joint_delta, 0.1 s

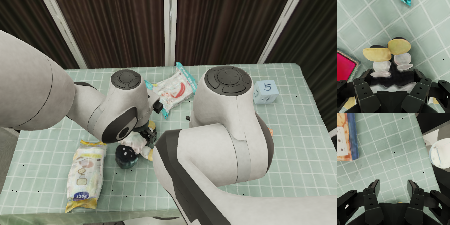R joints -5 -21 34 -158 18 139 77, 337 -79 172, 0 0 -100, -95 30 0, 50. L joints 8 18 -22 -144 21 160 -45, 435 117 28, 0 1 -100, -53 -85 0, 69. Camera 133 -2 756, 48 3 -88, 6 -100 0

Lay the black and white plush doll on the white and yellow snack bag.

R500500500500500500500501 L534450455491444467541491
